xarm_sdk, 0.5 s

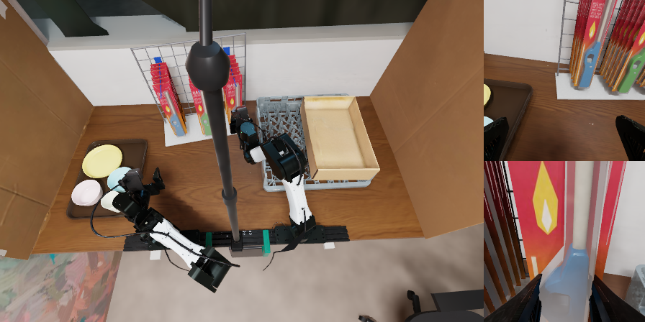R 524 -15 177, 97 24 2, 24 -97 0, 37. L 223 337 200, 99 6 -13, 7 -99 12, 91. Camera -186 -19 976, 49 -1 -87, -4 -100 -1
right.set_servo_cartesian([523.7, -14.8, 176.9, 13.5, -89.0, -179.3])
right.set_gripper_position(343)
left.set_servo_cartesian([222.6, 337.1, 199.9, 137.8, -79.7, 46.0])
left.set_gripper_position(850)

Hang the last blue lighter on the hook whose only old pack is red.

right.set_servo_cartesian([523.7, -13.4, 176.7, -8.2, -88.7, -157.7])
right.set_gripper_position(475)
left.set_servo_cartesian([222.6, 337.1, 199.9, 138.0, -79.6, 45.6])
